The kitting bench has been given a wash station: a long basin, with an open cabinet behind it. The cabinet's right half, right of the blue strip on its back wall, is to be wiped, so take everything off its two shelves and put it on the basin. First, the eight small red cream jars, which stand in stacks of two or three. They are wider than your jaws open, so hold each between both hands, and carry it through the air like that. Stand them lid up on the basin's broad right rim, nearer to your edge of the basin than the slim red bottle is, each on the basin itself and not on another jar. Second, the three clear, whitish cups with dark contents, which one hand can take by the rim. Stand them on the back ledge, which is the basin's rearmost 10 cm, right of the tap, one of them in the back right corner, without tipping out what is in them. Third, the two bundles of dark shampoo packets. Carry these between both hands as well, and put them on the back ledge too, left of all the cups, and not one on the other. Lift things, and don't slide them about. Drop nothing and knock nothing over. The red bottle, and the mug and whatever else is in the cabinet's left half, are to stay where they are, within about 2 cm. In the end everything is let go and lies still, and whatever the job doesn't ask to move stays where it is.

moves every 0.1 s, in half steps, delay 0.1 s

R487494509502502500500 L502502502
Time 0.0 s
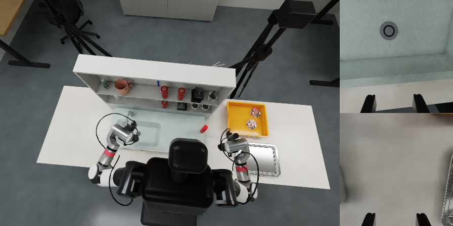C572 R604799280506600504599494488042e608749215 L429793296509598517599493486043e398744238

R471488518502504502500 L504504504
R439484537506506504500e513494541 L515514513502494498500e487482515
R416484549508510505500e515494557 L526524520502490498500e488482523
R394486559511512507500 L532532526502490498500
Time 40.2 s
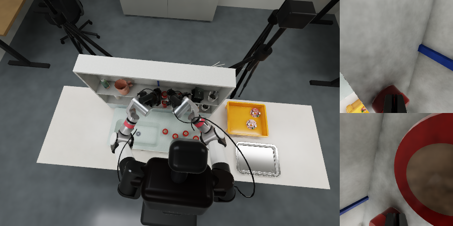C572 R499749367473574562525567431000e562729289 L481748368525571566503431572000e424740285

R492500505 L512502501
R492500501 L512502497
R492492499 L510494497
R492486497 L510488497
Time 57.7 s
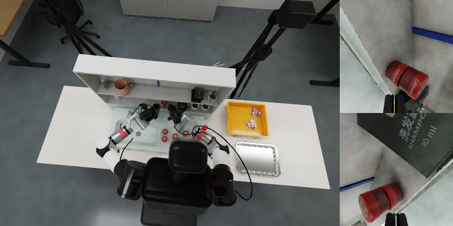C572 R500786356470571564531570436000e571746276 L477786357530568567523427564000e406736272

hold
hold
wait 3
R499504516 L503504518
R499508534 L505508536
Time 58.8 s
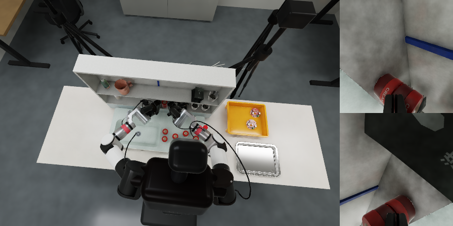C572 R499789366470571563531570436000e566743279 L478789366530568567523427564000e412737278

R483500509 L519502507
R484500505 L516502505
R490500503e497488508 L510502501
R490498499e501490508 L508502497
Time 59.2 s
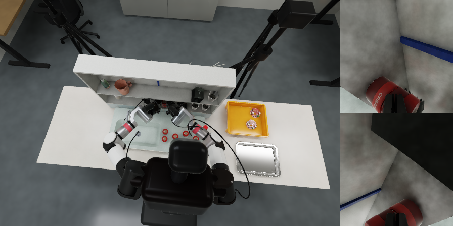C572 R497789369471571564531570436000e562741281 L480789369529568567523427564000e414738280

R492492497 L508494495
R492484497 L508488495
R492480499 L508482497
R490476501 L508480499
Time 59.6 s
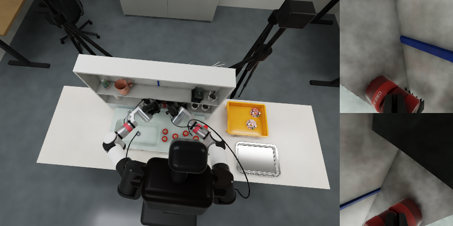C572 R497788368471572563532570436000e563740282 L480788368529569567523427565000e414737280

R490482501 L508486497
R490488501 L508492497
R492492499 L508496497
R492492499 L508496497
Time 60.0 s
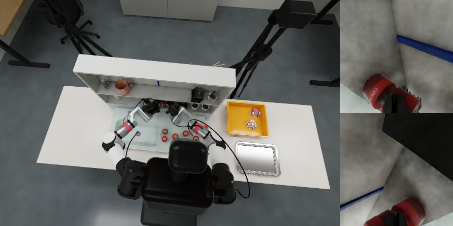C572 R497787369471572563532570436000e563739282 L480786368529569567523427564000e414737281

R490492499 L508496497
R492494499 L508498497
R492494499 L508498497
R492494499 L508496497
R492494499 L508496497
R490494499 L508498497
R490494499 L506498498
R490494499 L506498498
R490494499 L506498498
R488494481 L506498479
R487494461 L505498461
R488498425 L504500423
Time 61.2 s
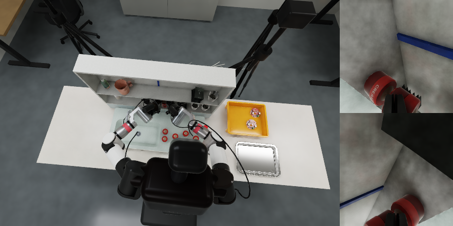C572 R497786366471572563531570435000e565740281 L480786366529568567523427564000e412737279

R488498397 L504500395
R498502376 L512506375
R505504367500494504500 L521506366
R522510368500492504500 L535512363498498498500e499558410
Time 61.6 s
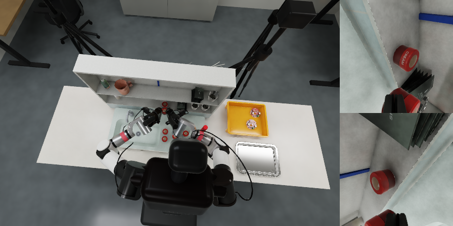C572 R498786345471571564531570436000e573748273 L481786345528568568523427564000e405740267

R532512371500492502500 L547514364498496498500e520574404
R546516376500492500500e565536411 L562516369498494494500
R553520379498492502500e570528400 L568520372498496496500
R552528377498494502500 L568526370498496496500
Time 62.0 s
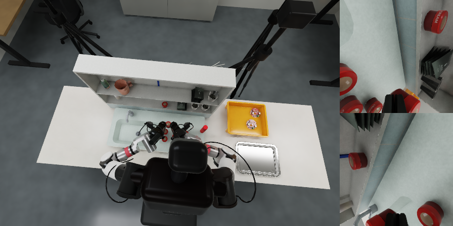C572 R506789320468571562534570438000e587755257 L490789319525568569521427565000e409753248

R548530378500494502500 L564528371498496494500
R533548385498494502500 L547548380496498496500
R518564396498494502500 L534564393e533506381
R504580427e509506411 L518582426e525498408
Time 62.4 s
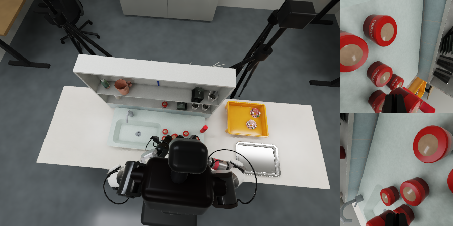C572 R516797297466571562536571439000e599756237 L500797296523568570519426565000e418761229

R499590456e490510431 L510592455
R494564480 L507566481
R493538491 L505542492
R492520497 L506524498
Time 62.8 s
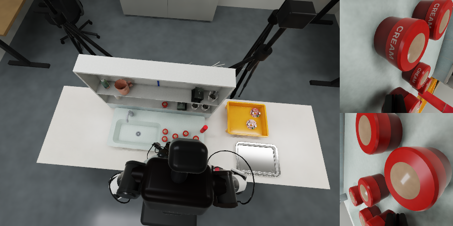C572 R518813290465571561537570439000e599757225 L501812288524569569519427566000e421760218

R490514495 L504516498
R490504497 L504506498
R490498497 L504500498
R498496496 L498498498
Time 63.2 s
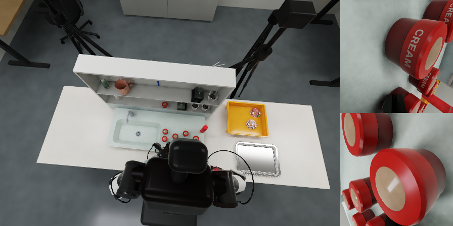C572 R518815290465571561537570439000e599758225 L501815288524569569519427566000e422761218

R504496496 L492498499
R512496497 L484496497
R522498498 L478498498
R518500501 L484502499
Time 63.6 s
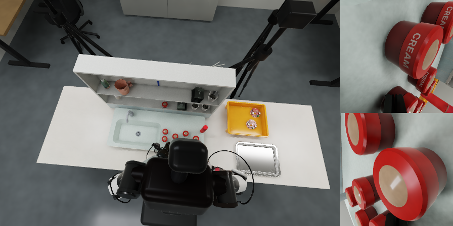C572 R518814289463570561537571440000e600757225 L500814288525568569518427566000e420760218

R510502499 L492502501
R504502500 L496502500
R504502500 L496502500
R504502500 L496502500
R506502500 L496502500
R504502500 L496502500
R504502500
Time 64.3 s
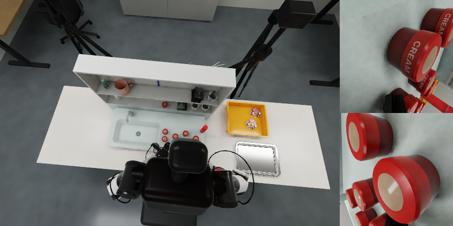C572 R520814290464571561537571440000e601756225 L498814288525568569518427566000e419759217

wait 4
R500484500 L500482500
R500468500 L500466500
R499440508 L505440508
R501422516504500498500 L505424514
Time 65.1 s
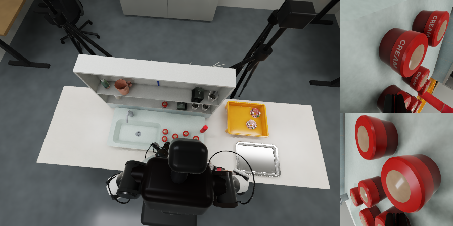C572 R520810289464571560536570439000e602755226 L498810288524569569518427566000e418759219

R501428544508500495500 L508428550502504496500
R501446566508498495500 L508442578502504496500
R491460593511498493500e476510556 L497456609506506498500e495508591
R480472606513498491500e459518559 L488468623506508496500e488494597
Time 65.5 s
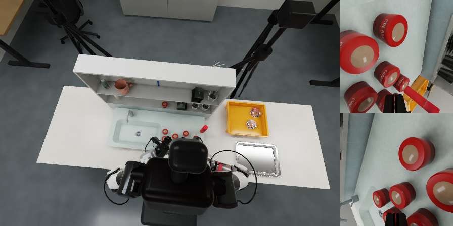C572 R521798299467570563539571442000e602755234 L499798299527569568518427566000e416759230

R465482609513500493500 L466480629504506498500
R457484610515500491500 L458482628504506498500
R446486607515500489500 L450486624504506498500
R440488607515500489500 L445486621504508498500
